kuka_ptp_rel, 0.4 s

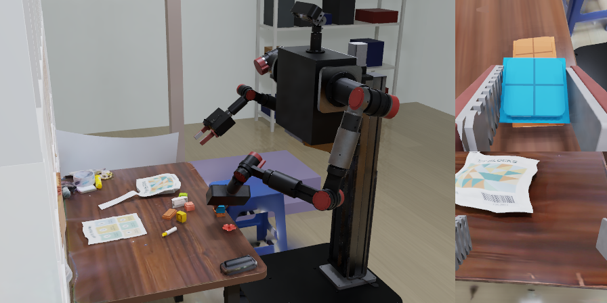R joints 66 -69 -71 -136 27 63 2, 316 -400 170, 79 1 -61, 3 -100 2, 70. L joints -107 -87 145 -91 -43 62 49, 362 -1 37, 0 -71 -71, -99 12 -12, 31. Camera 946 1676 904, -32 -88 -34, -94 34 0

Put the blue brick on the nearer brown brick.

L: PTP_REL {A1 -1.25, A2 -1.30, A3 -0.04, A4 1.69, A5 -0.05, A6 1.53, A7 -2.04}
L: GRIP(19.8)
